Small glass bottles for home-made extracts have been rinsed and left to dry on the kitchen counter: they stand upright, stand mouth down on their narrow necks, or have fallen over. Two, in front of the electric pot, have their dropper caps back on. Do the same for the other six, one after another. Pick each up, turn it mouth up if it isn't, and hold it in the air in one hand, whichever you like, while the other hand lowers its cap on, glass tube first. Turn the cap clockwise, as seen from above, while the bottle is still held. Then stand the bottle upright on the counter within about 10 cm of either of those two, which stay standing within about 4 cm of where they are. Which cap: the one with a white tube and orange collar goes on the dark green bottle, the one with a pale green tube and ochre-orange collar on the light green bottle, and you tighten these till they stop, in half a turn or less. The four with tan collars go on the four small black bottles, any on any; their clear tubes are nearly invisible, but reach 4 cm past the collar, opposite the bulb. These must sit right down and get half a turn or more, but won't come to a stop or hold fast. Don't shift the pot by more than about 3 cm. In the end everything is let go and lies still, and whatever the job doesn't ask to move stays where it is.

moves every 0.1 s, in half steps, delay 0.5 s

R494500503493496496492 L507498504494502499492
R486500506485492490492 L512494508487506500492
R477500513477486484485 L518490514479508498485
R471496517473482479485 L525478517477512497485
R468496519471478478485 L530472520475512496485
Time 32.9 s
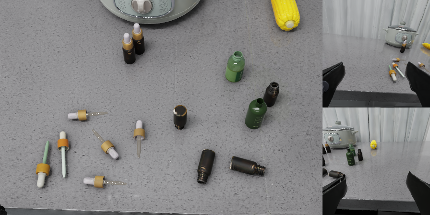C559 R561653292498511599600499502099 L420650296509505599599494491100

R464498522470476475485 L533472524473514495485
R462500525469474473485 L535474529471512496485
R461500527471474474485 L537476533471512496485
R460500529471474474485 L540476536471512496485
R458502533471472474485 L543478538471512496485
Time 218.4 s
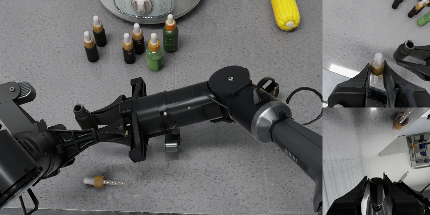C559 R462650328406532494502487401021 L452642317497586551596488526019

hold
hold
hold
hold
hold
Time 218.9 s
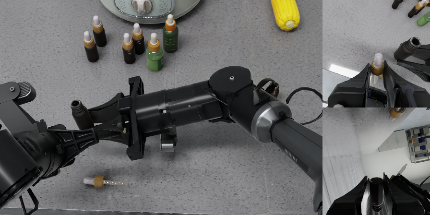C559 R461647327404528494502484401021 L452642317497586551596488526019

L503474506511502501490
L504450513521504499490
L507428522533504501490
L507416526540504500490
L511418531546504501490
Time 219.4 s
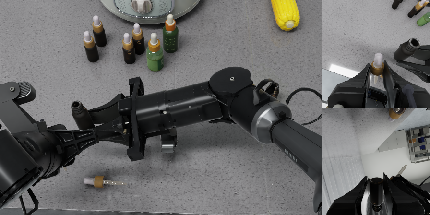C559 R461648327404528493502484401021 L452642317497586551596488526019

L514426534549506505490
L517436538550506508490
L517442538549506510490
L511460531538504509490
L508476524528504507490
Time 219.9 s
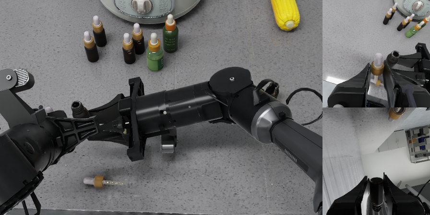C559 R461648327404528493502484401021 L454633321497576565597486521019

L505488521519502507490
L504494518517502506490
L502494517514500507490
L501494512511500505490
L497494505506500505490
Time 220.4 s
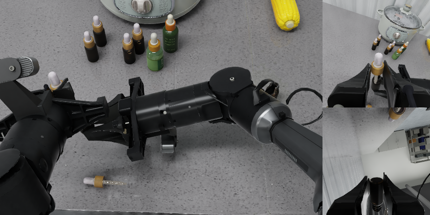C559 R461648327404528493502484401021 L457622328498553585598484512019

L495496502504500505490
L493496501504500505490
L493498501
L493496501
L494496499
